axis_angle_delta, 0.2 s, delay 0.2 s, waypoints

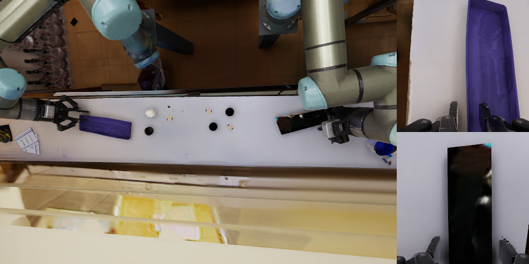R -393 -420 345, -7 32 -95, 98 22 0, 70. L -370 445 350, -27 -45 -85, -96 12 25, 27. Camera -248 -193 1177, -22 21 -95, -5 -98 -20

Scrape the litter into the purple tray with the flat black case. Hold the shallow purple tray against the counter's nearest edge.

right position: 0.1 -0.1 0.1; rotation: -0.05 -0.41 -0.91 0.7; gripper: 3.0
left position: 0.0 -0.2 0.0; rotation: -0.40 0.21 0.89 0.2; gripper: 0.0
